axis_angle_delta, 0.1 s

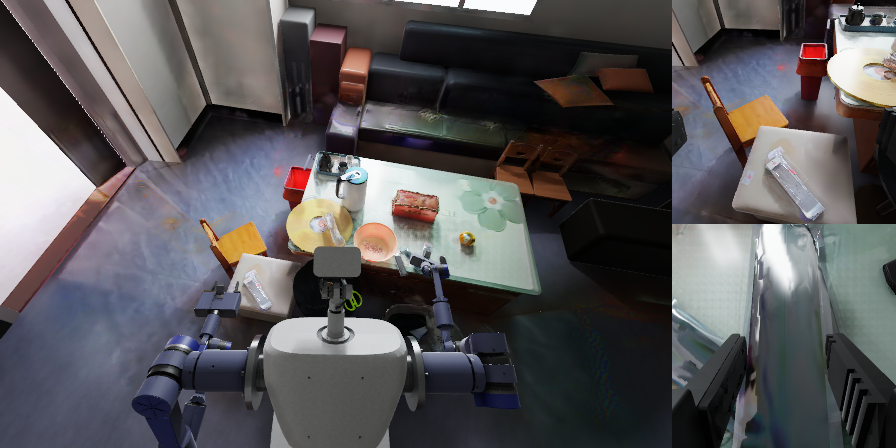R 642 -493 62, 62 -25 -74, -40 -91 -2, 33. L 371 439 328, 93 2 -37, 0 -100 -4, 82. Camera -116 18 1504, 56 -2 -83, 0 -100 3

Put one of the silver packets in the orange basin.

right position: 0.4 1.3 0.6; rotation: -0.01 0.41 0.91 1.6; gripper: 2.6
left rotation: -0.11 -0.95 -0.29 0.1
